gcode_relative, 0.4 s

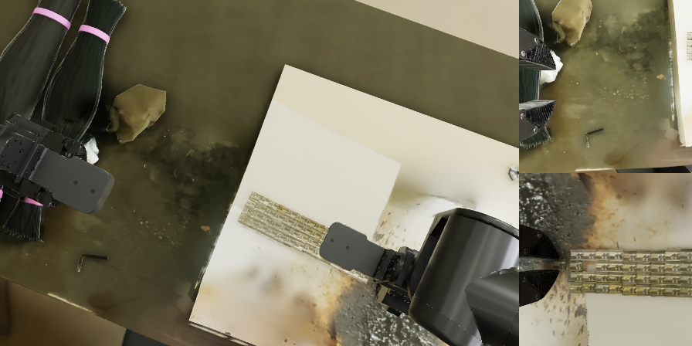R 309 -184 39, 0 -1 -100, 98 -22 0, 11. L 344 292 150, -1 -9 -100, -98 22 0, 36. Camera 285 9 977, 15 3 -99, 23 -97 0

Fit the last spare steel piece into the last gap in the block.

T1 G91 G1 X2.3 Y3.7 Z0.0 A0.0 B0.0 C0.0 S0.2
T2 G91 G1 X0.0 Y0.0 Z0.0 A0.0 B0.0 C0.0 S36.0
